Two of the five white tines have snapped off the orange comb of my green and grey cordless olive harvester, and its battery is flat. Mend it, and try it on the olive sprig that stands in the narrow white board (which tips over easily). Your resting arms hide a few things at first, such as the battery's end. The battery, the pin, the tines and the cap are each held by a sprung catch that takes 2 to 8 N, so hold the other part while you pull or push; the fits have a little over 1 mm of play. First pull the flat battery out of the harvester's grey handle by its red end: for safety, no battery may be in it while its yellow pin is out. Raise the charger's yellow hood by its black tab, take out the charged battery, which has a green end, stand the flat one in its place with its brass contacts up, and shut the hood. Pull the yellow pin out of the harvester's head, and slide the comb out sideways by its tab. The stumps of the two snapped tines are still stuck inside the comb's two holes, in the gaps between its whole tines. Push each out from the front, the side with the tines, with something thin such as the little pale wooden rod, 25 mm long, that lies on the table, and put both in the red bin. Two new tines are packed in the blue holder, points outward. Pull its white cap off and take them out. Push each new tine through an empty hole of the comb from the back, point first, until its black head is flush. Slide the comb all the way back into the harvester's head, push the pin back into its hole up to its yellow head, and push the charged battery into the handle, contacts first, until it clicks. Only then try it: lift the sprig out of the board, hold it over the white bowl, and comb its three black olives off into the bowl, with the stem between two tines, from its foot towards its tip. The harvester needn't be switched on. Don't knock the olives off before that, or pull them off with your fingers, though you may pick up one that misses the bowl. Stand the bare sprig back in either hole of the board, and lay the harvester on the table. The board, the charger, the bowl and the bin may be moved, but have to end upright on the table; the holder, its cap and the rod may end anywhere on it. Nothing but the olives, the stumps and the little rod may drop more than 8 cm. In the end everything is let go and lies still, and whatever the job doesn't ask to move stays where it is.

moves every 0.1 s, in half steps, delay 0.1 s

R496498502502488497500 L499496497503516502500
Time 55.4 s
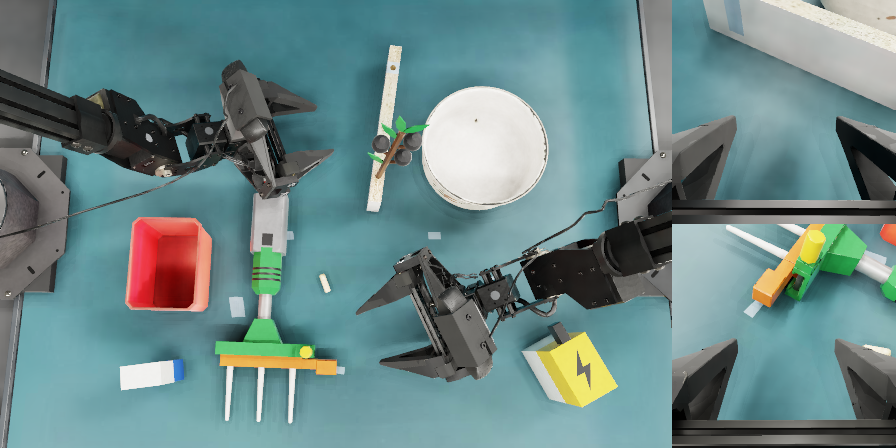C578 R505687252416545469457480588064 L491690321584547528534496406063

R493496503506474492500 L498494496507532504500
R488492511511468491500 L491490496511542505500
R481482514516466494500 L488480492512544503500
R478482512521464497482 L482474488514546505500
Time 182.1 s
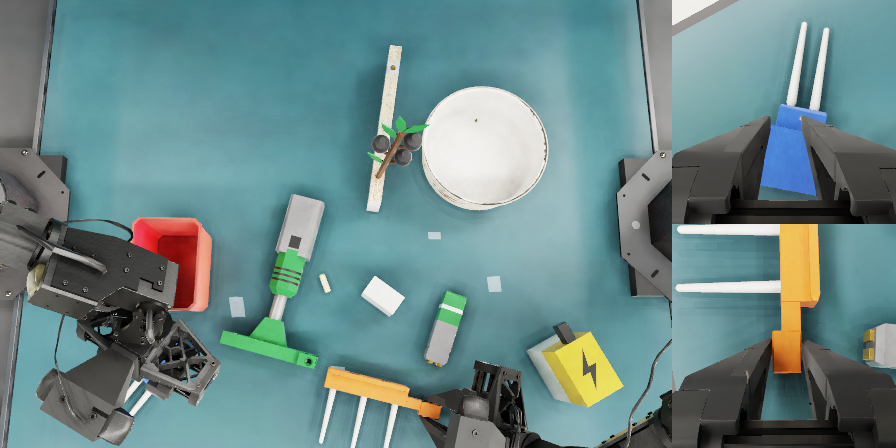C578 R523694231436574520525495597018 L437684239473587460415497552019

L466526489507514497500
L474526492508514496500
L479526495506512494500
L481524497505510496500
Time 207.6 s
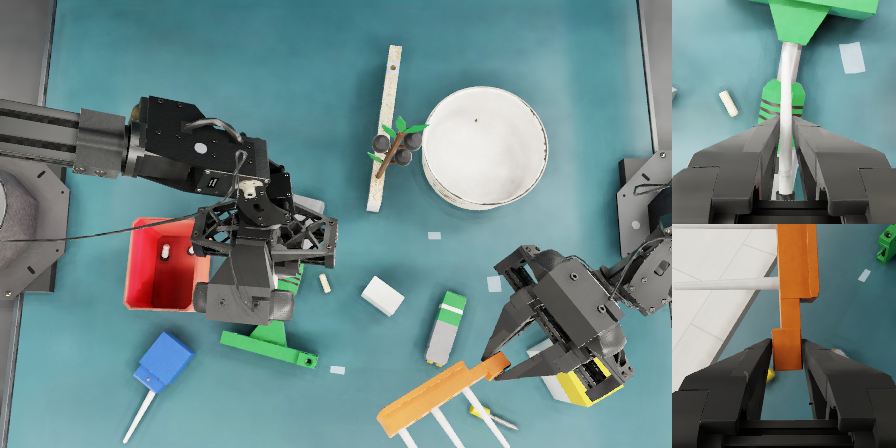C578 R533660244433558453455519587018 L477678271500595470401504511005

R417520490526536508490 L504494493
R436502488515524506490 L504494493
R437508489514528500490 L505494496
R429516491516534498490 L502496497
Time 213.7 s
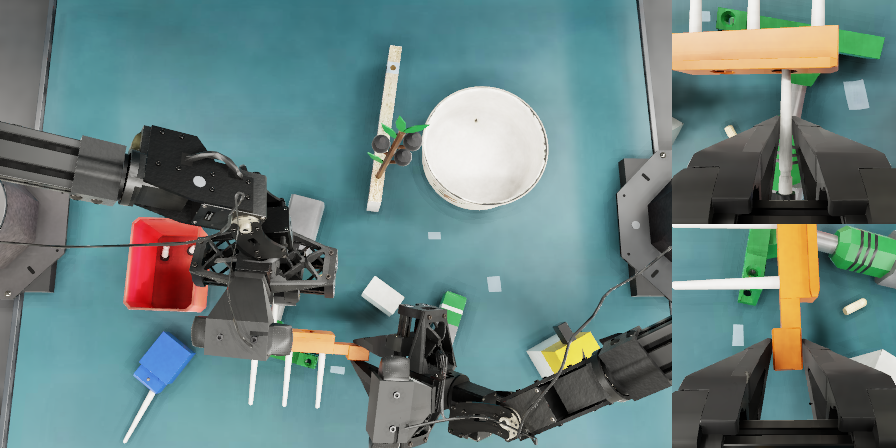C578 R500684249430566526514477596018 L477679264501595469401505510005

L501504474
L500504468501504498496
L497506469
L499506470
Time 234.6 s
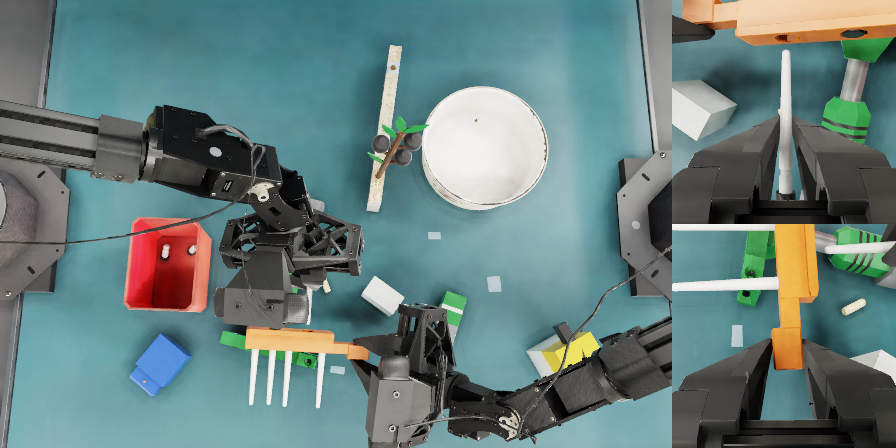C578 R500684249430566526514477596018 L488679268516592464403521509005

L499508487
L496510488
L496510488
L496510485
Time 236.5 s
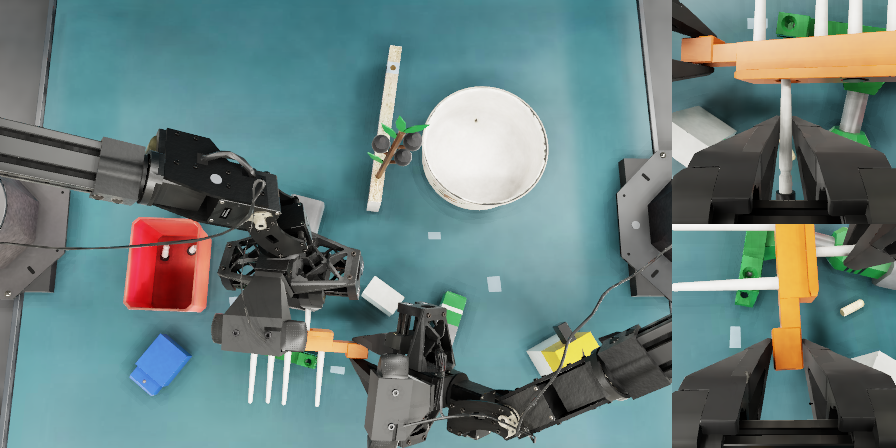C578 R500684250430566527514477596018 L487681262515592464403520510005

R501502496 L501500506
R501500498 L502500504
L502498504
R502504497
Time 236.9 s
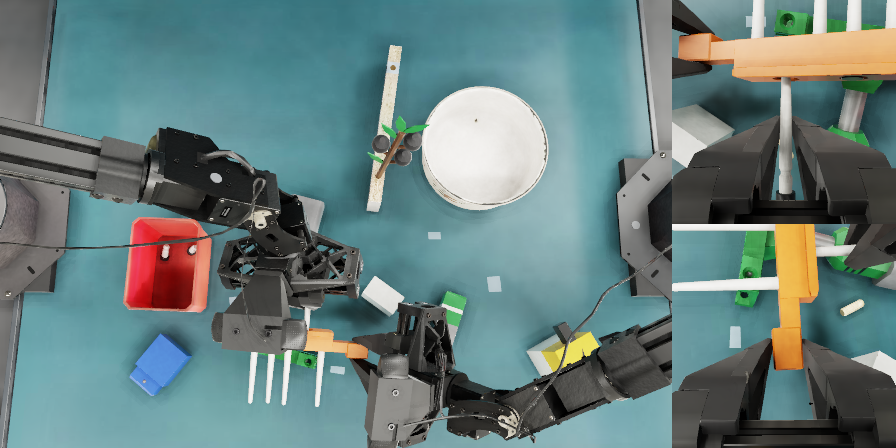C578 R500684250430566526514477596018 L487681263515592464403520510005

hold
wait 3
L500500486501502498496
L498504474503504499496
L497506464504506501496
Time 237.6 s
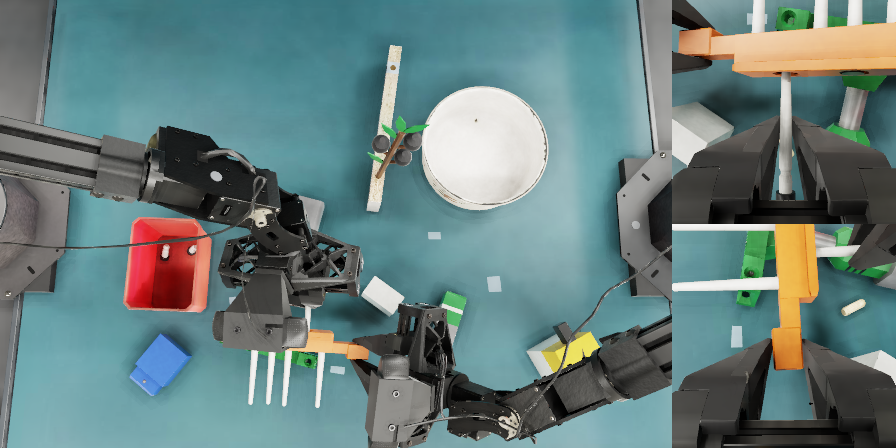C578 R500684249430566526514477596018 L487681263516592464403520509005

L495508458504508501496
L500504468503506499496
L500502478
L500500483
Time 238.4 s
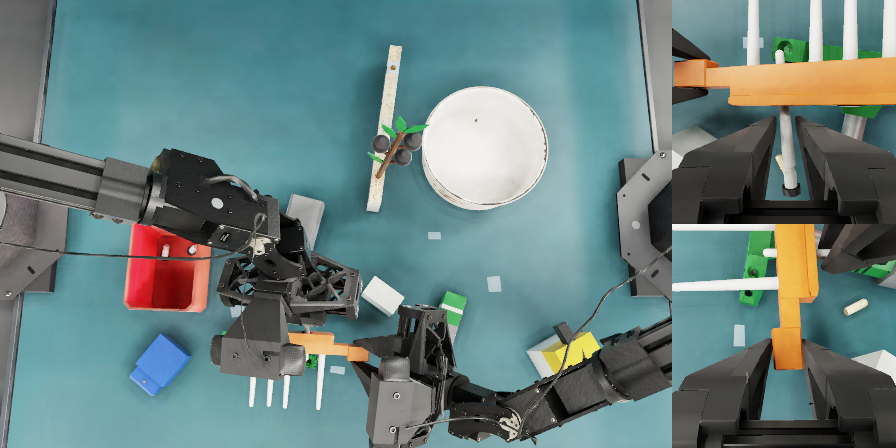C578 R500684249430566526514477596018 L486682257514593465403519513027

L504496501
L504498505
L502498504
L502498504
L506490523506498499500
L509482540509496497500
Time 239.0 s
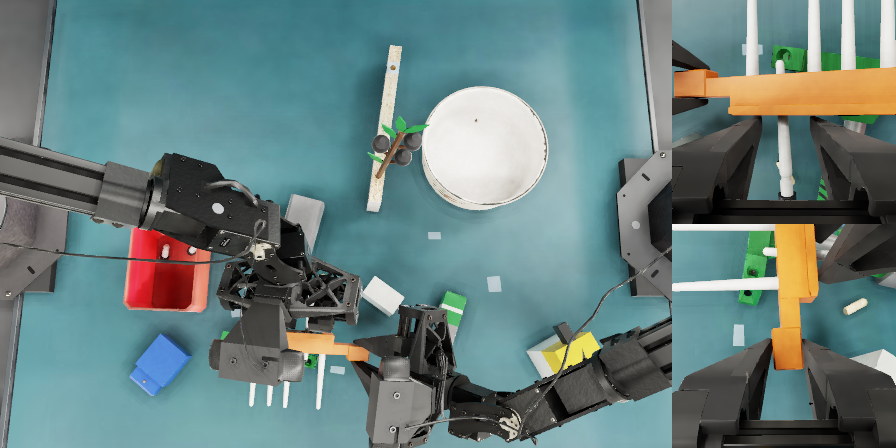C578 R500684249430566526514477596018 L487682258513593467403519514030

L510482536508496496500
L509482537508496496500
L509482537509498494500
L509482537509498494500
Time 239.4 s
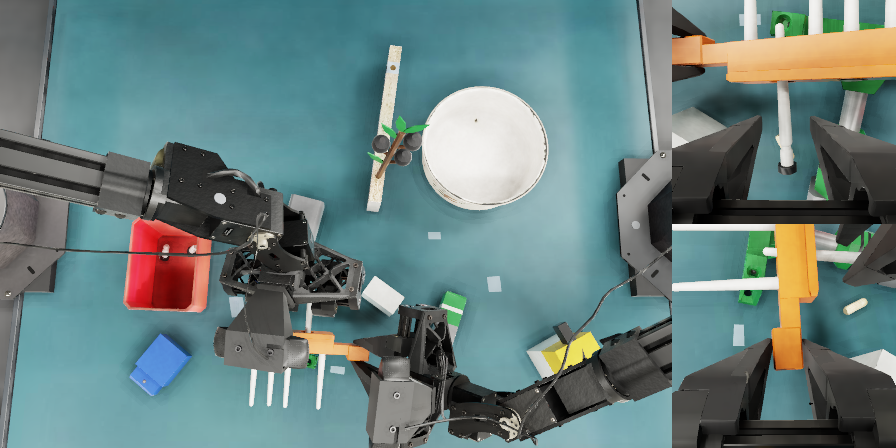C578 R501684249430566526514477596018 L487682263514595472403518514030

L505482528506496494500
L506482523505496496500
L507484522505498496500
L506486523505498496500
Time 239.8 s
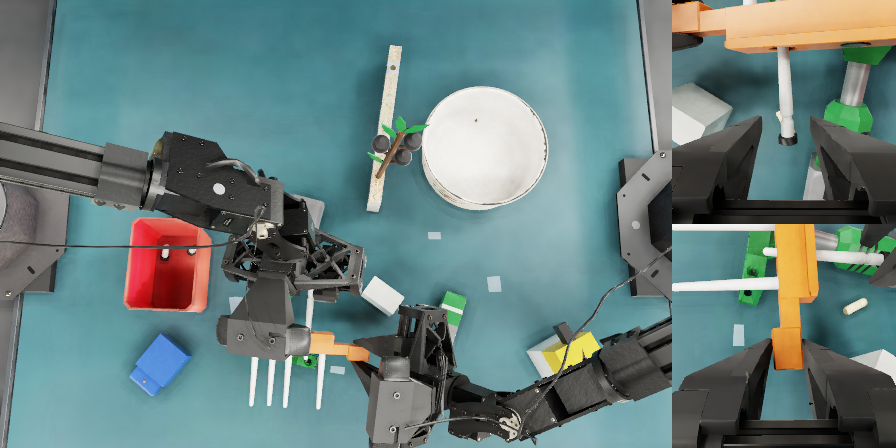C578 R500684249430566526514477596018 L488682267514596475403518514030

L506488523503498495500
L505486521503498495500
L505488521505498496500
L505488518503498495500
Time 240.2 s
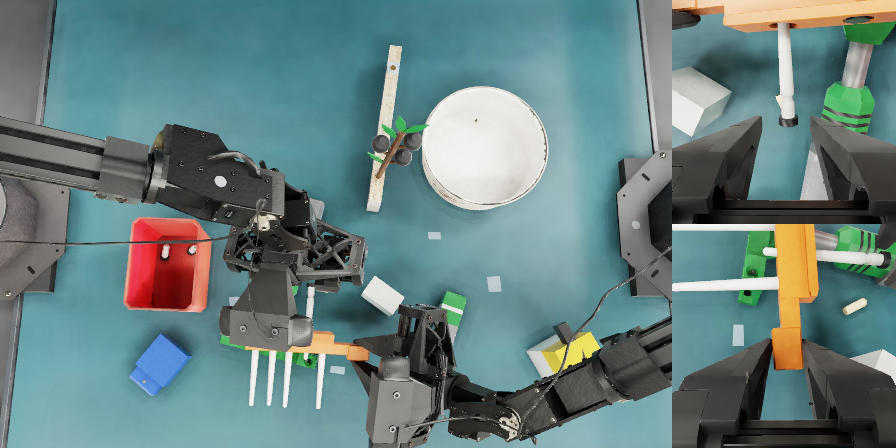C578 R500684249430566526514477596018 L488682270515596478403518514030

L504486512502498494470
L504486508501498496470
L501486506501498496484
L499488504
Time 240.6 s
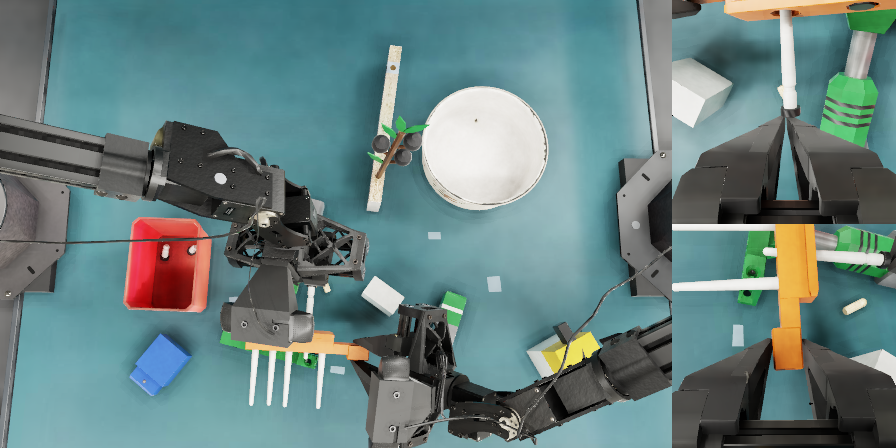C578 R500684249430566526514477596018 L489682271516596479403519514000

L499486504
L498492503
L498498503
hold
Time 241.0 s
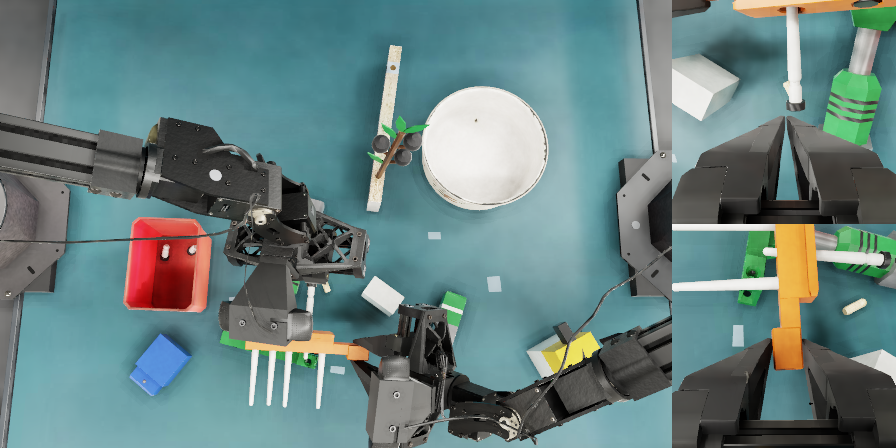C578 R500684249430566526514477596018 L489680272518596479403521513000

hold
hold
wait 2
L501508503
L501516503
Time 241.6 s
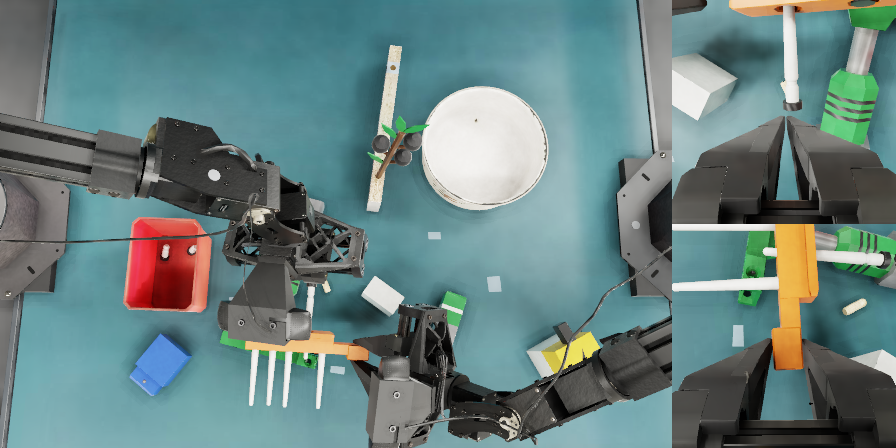C578 R500684249430566526514477596018 L489680272518596479403521513000

L501524503
L501532503
L498530496
L497526491
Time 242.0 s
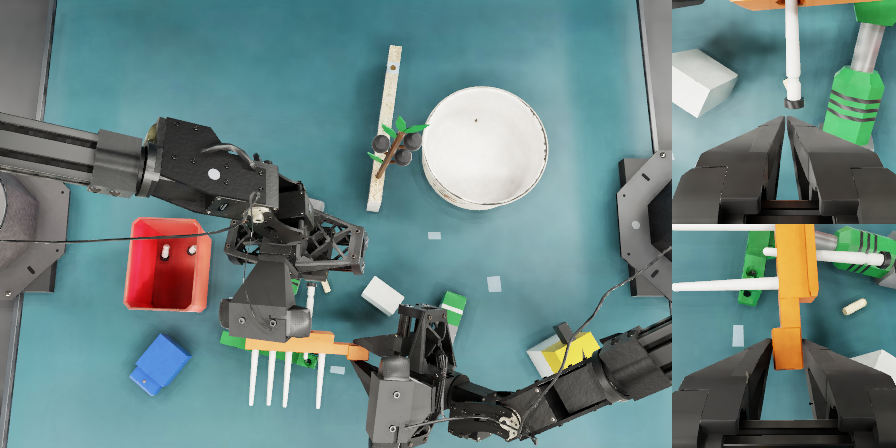C578 R500684249430566526514477596018 L490682273520596479403522512000

L495518479
L492514468
L491510460
L493508457
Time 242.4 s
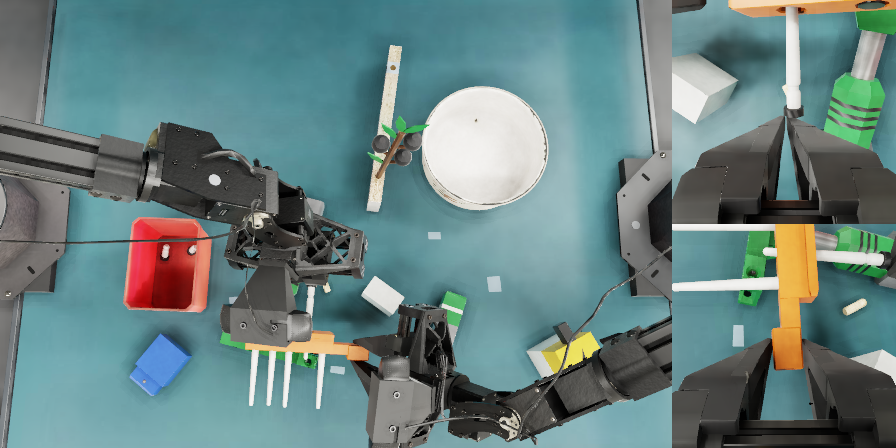C578 R500684249430566526514477596018 L489682270519596479403522511000

L493506457
L495504451502506501500
R499500504 L494504445500508500500
R496500509 L494506441499508502500
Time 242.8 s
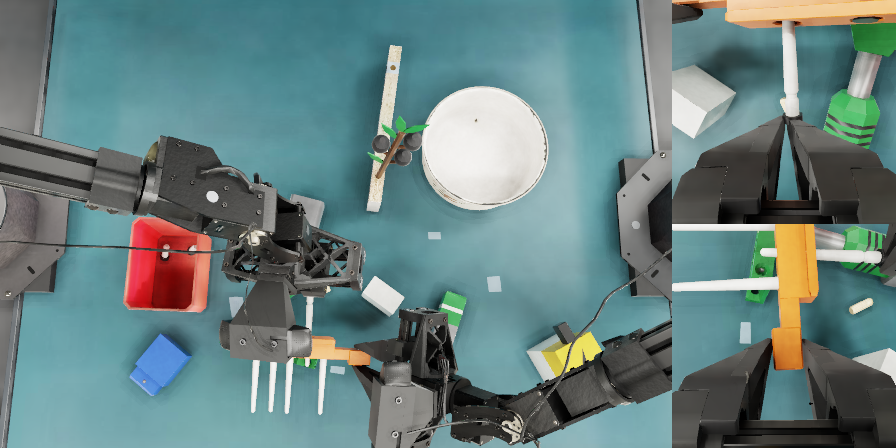C578 R501684247429566524512477597018 L489683267519596481403521509000

R497500512 L494504448499508502500
R495502514 L494506445499510502500
R495500514 L493508447499508502500
R497502512 L493510447499508502500
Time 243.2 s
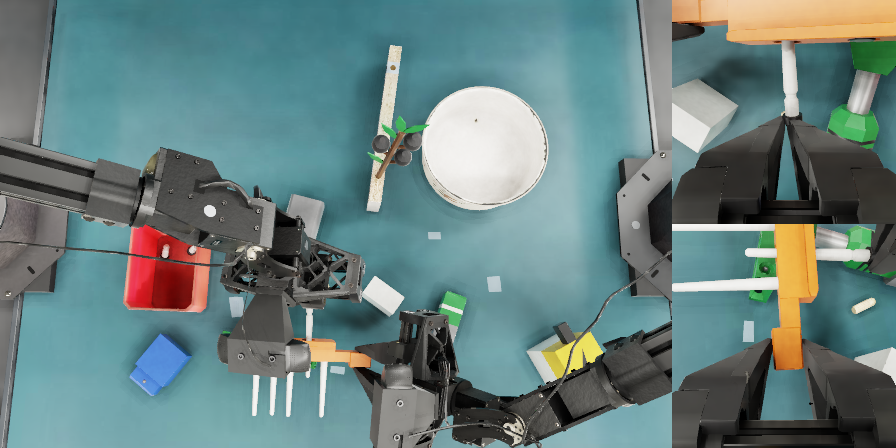C578 R501684247429566525512477597018 L489682264520596481403522510000

R498500511 L494510448499508502500
R499500509 L494512445499508502500
R498502506 L492514444499510502500
R497500508 L493516447498510503500
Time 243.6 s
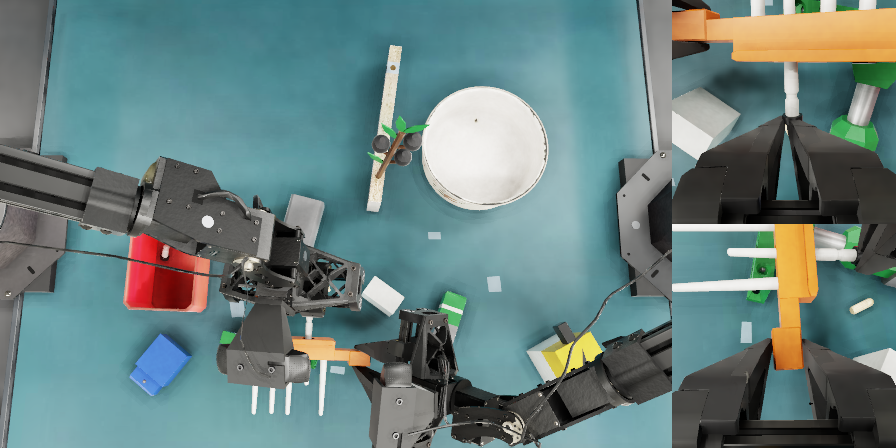C578 R501684247429566525512477597018 L489682262520596481403522510000

R498502506 L493516454498508503500
R497500505 L493512457498508503500
R499500504 L492512458498508503500
R502502494 L495512465498506503500
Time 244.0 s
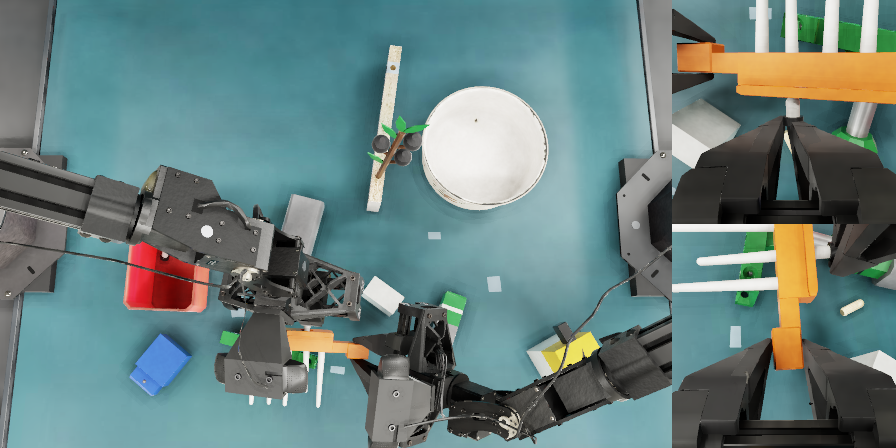C578 R500684252430566528516476596018 L488683259519596480403522512000

R509502472497492501490 L498512477
R507500476497494501490 L497508479
R505502482 L498504484
R504502491 L499502494
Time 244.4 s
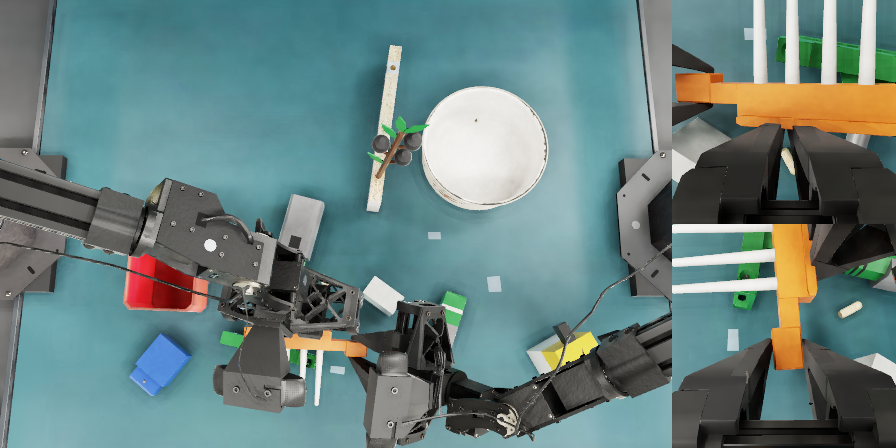C578 R500684250429566526514477596018 L488684256518596479403521512000

R504502493
R502502497
R502500497
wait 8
R524492485494508501490 L503488521
R551486471486516503490 L505476542
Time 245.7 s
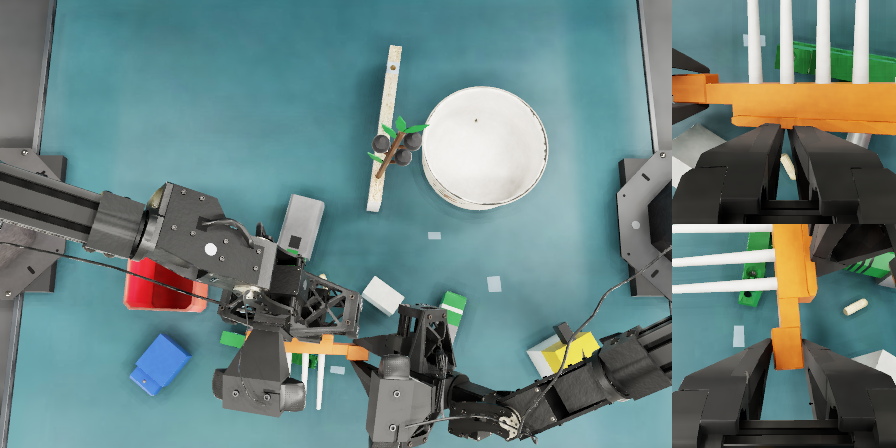C578 R501684249430567526516478596018 L487684256517596479403520513000

R543486476486512503490 L508478539
R548486468492506502490 L505478535494500501500
R557490462497504501490 L500480529487504505500
R566490453497504501490 L495482525483506508500
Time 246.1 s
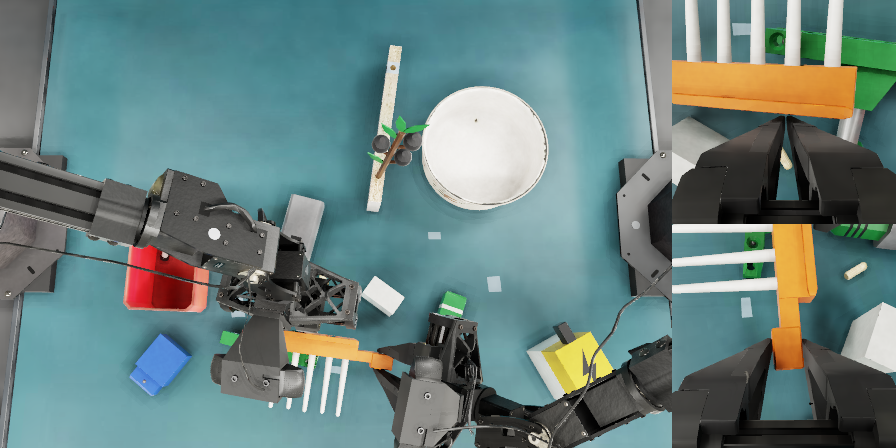C578 R510683245432568528524484596018 L486683259512596476403517517000

R567500444496502499490 L492490523482504509540
R566512445493502496490 L487498520482504512540
R562516450493502493490 L483500515484504513536
R547532455490508491490 L477512513482504517516
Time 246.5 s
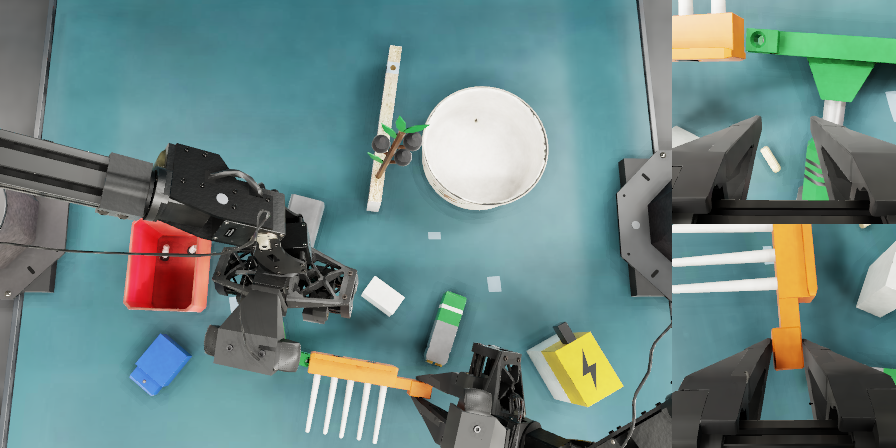C578 R522684236434570527526487596018 L483683260504594465403512521042

R531542461488514489490 L478516512482504517500
R518544469488516489490 L478518512484504516500
R504532476492508494490 L479524513483504518500
R497524483 L479526513483506518500
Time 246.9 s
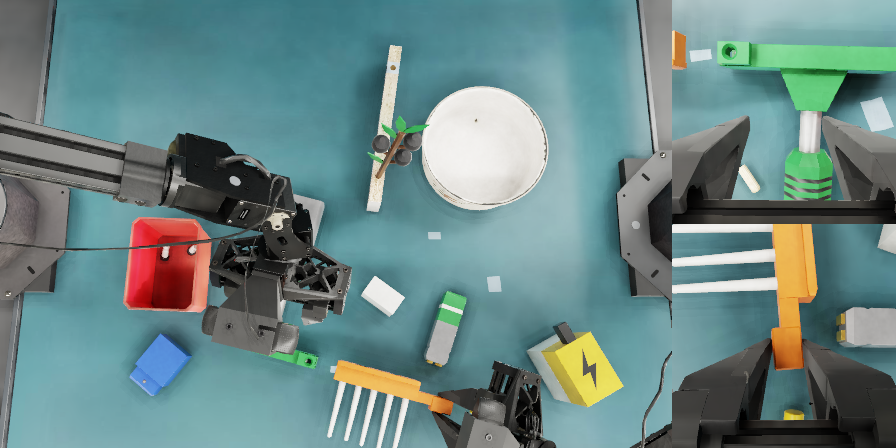C578 R527691233442576528534491594018 L478686259492589455403504526046

R493516486 L484524513486504517500
R490510486 L491516513491502510500
R489510488 L498508513494500506500
R483512489 L503504514
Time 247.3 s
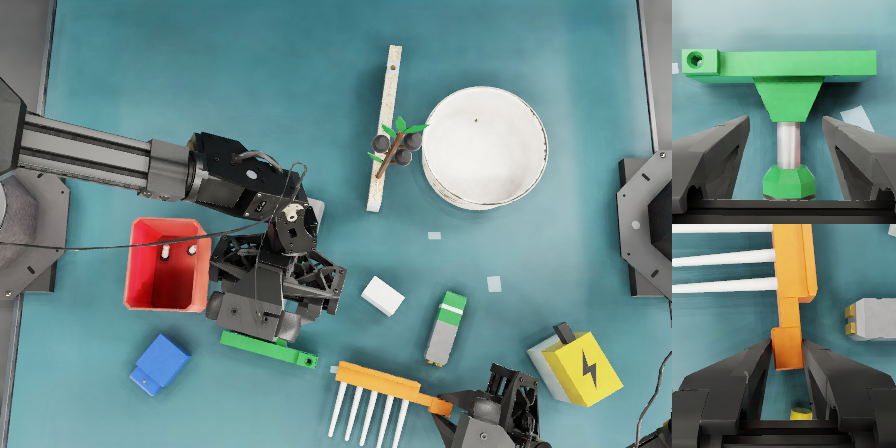C578 R527693232442576528533491594018 L476689259485586451404500528046

R484512492 L504500515
R480508494 L506498516
R477502494 L504498515
R480500494 L504500515
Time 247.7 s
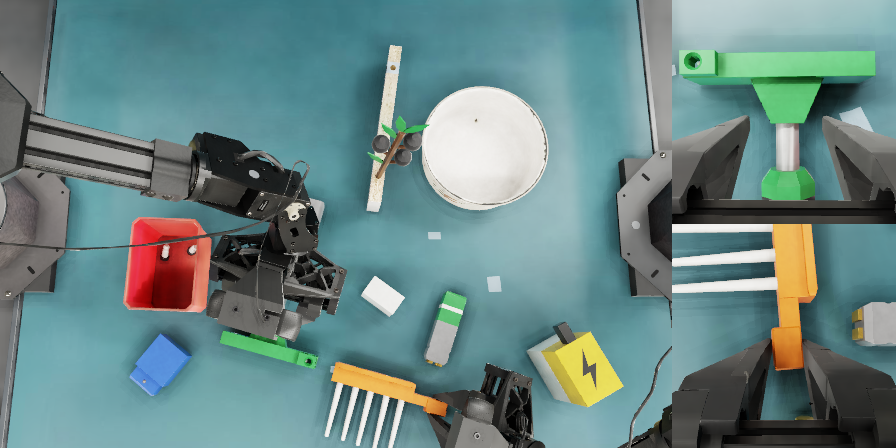C578 R525695232442576528534492594018 L476689259485585450404499528046

R486500493 L502500511
R490502491 L501500506
R490500491
R491500492
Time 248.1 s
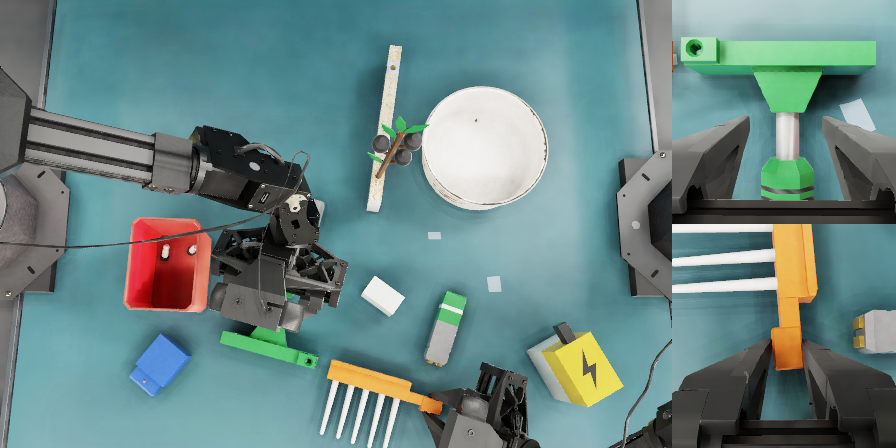C578 R524695233442576528534492594018 L476689261485585450404499527046

R492500490
R493498493
R496500495
hold
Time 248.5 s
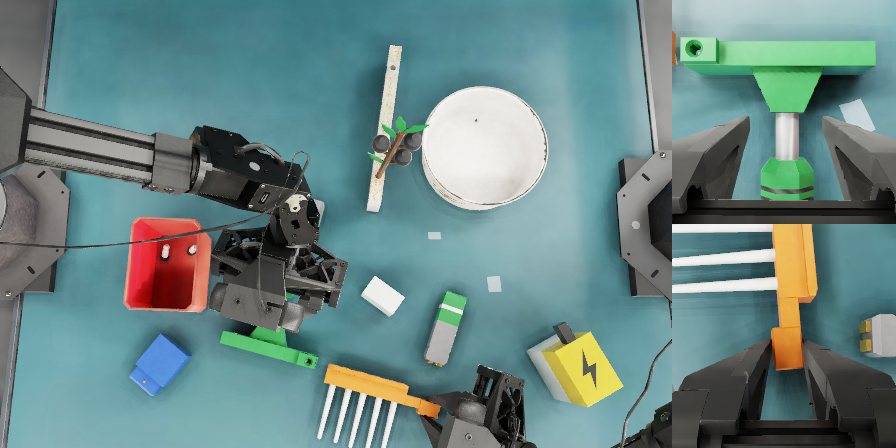C578 R523694232441576527533492594018 L476689261485585450404499527046

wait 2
R497502501 L500512500
L499522502
R497502501 L499526502501500503500
R497500501 L496526502
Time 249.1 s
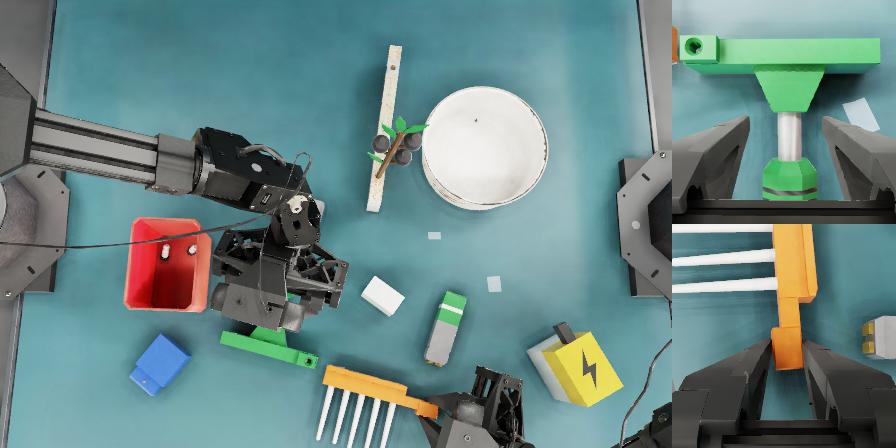C578 R523695232441576527533492594018 L477691261485585450404500528046

R497502501 L496522502
R498502503 L497516501
R494502501 L496516502
R494504501499502502490 L493518503
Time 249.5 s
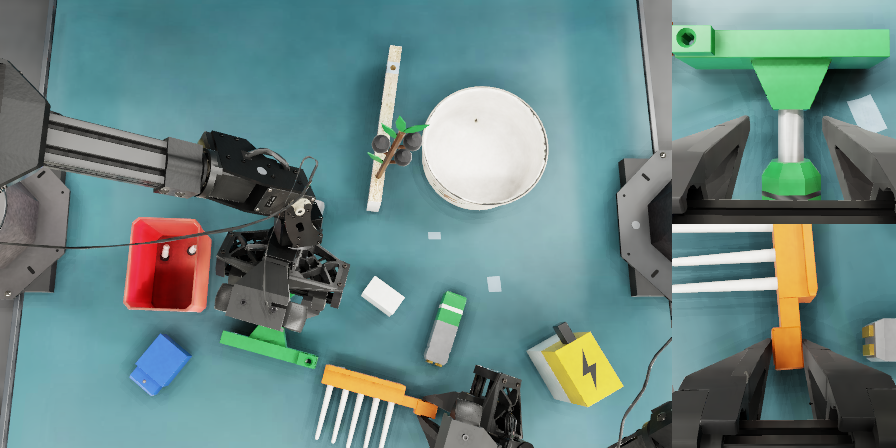C578 R522695232441576527533492594018 L477694261485585450404499528046

R492504502 L496514502
R490504500 L494514501
R493502500 L493510500
R497502501 L493506500
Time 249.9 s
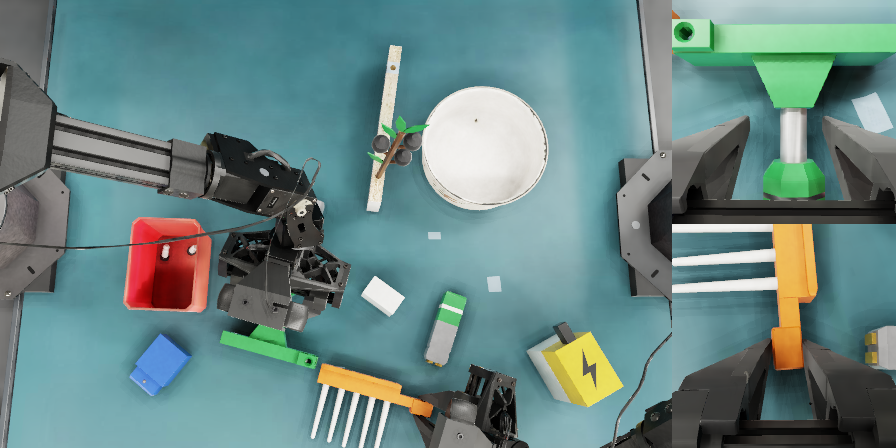C578 R521696232441576527533492594018 L477695261485585450404500528046

L492506502
L490506500
L491506499502500504480
L493506500502500504480
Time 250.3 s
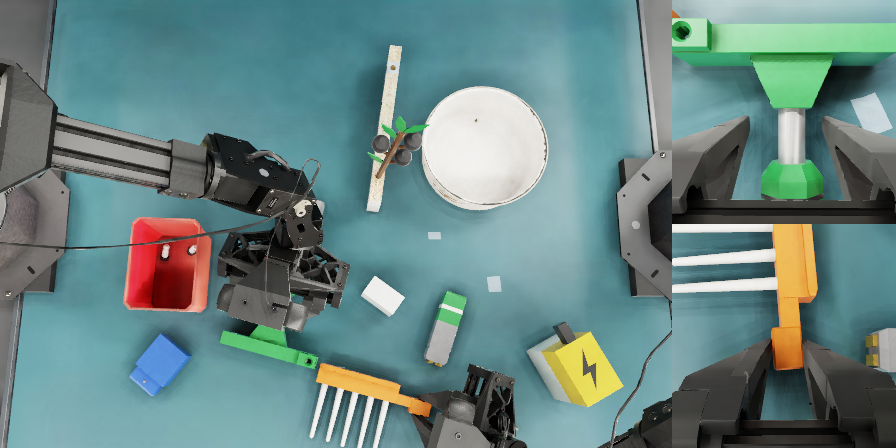C578 R521696232441576527533492594018 L477696261485585450404499528033

L496504499502500501489
hold
hold
hold
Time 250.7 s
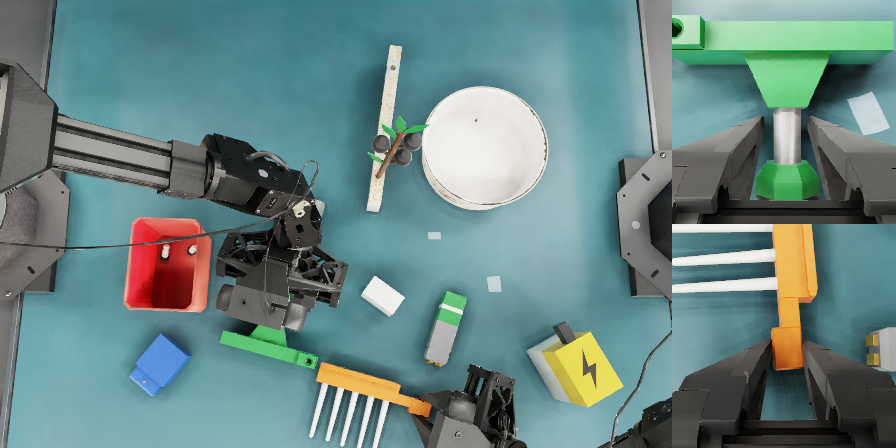C578 R521696232441576527533492594018 L476696261484585450404498528027

L500498500500500500481
L500498500500500500481
L502498501500500500490
L502498501500500500494
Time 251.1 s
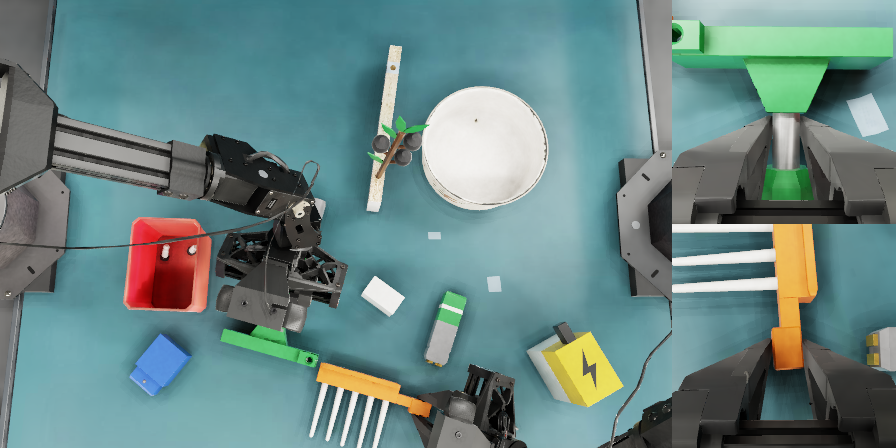C578 R521696232441576527533493594018 L476696261484585450404498527015

L502500501500500500494
L500498500500500500494
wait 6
R501498503
R498496503
R498496503
R498498503
R498496503
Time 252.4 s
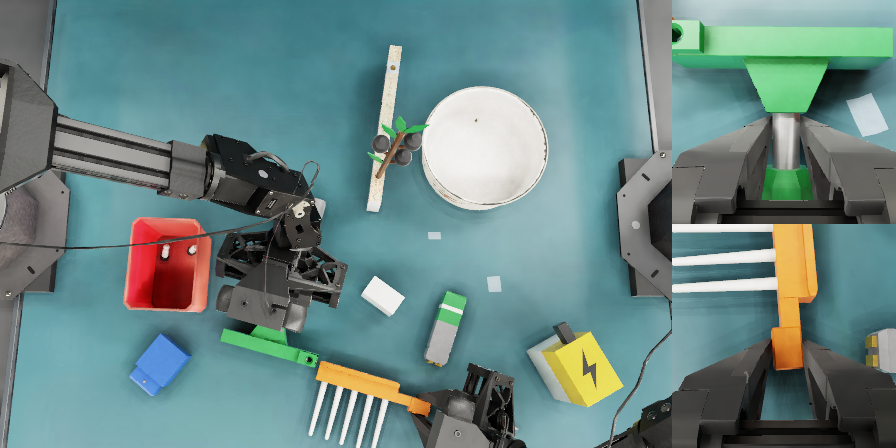C578 R521696232441576527534493594018 L476696261484585450404498527015

R497496501
R494496501
R493496500
R490496500
R489498502
R486498503
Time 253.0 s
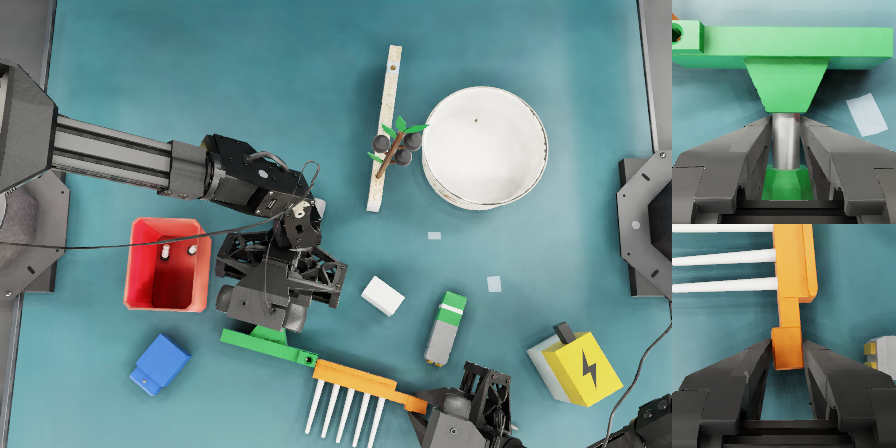C578 R519695233441576527534493594018 L476696261484585450404498527015

R483500503
R483500503
R488502504
R494502501
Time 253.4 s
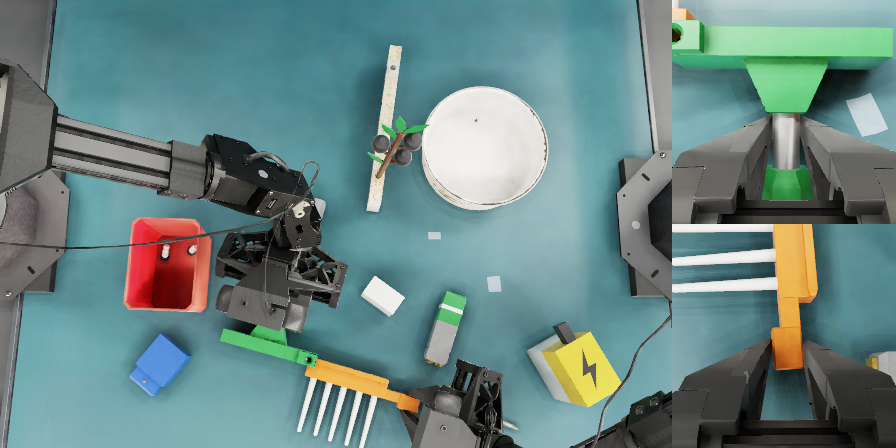C578 R517695233440576527534493594018 L476696261484585450404498527015

R496504502
hold
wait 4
R489500505
R478498507
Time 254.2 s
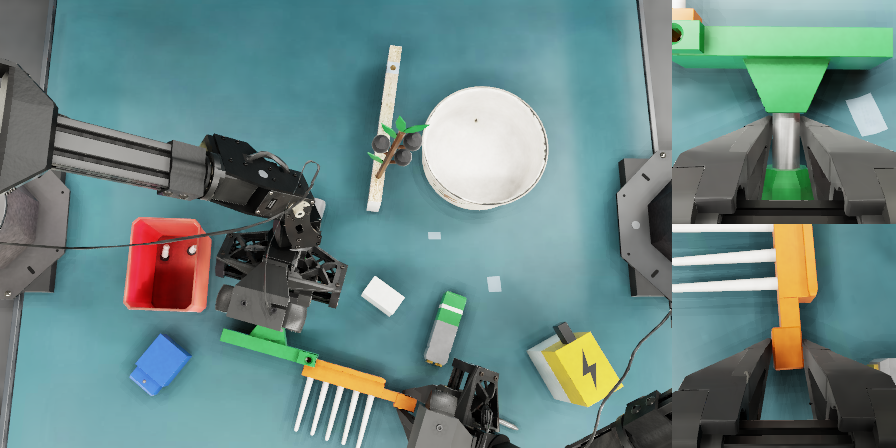C578 R516695234440576527533493594018 L476696261484585450404498527015

R469496510
R464496510
R456498511
R449500514
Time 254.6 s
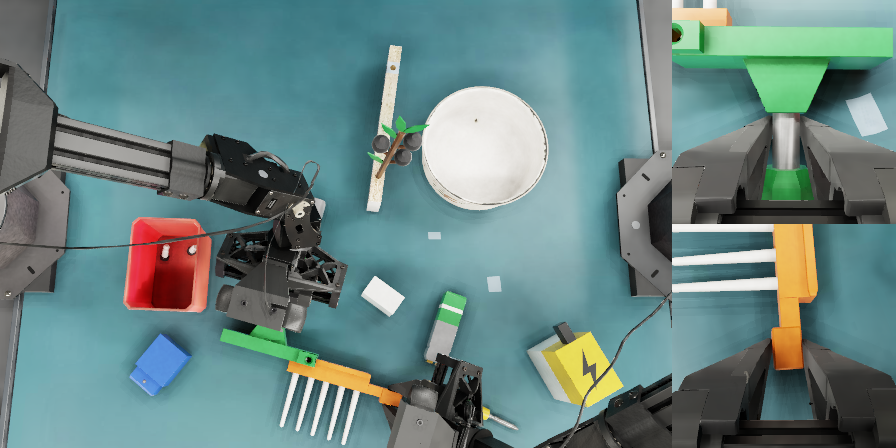C578 R510695236440576527533492594018 L476696261484585450404498527015

R444498515
R441498516
R463498509
R468498508
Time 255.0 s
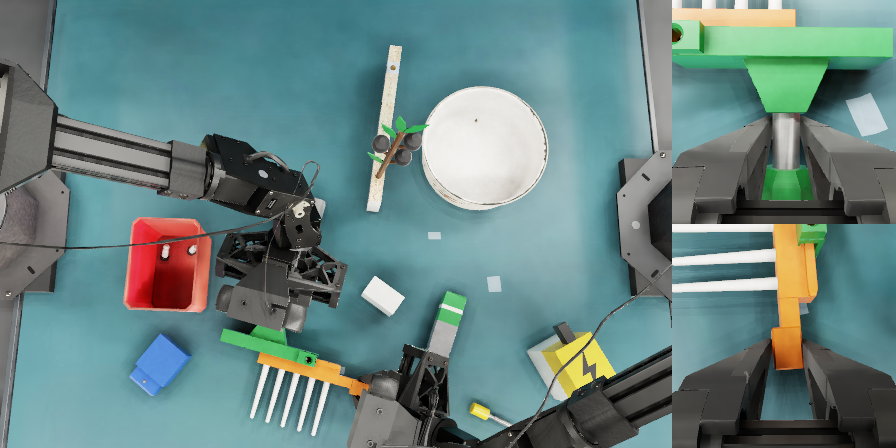C578 R500695238440576527533492594018 L476696261484585450404498527015

R468498508
R464498510
R477496506
R481498504
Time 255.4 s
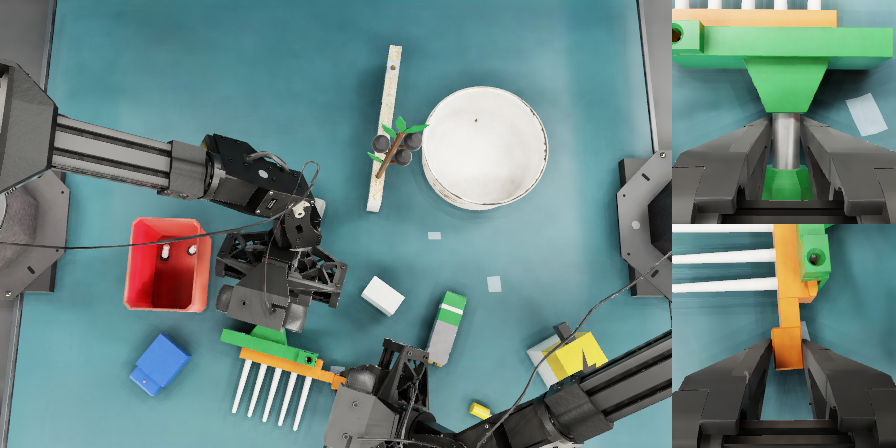C578 R495695240441576527533492594018 L476696261484585450404498527015

R482496505
R481496504
R481496504
R483498503
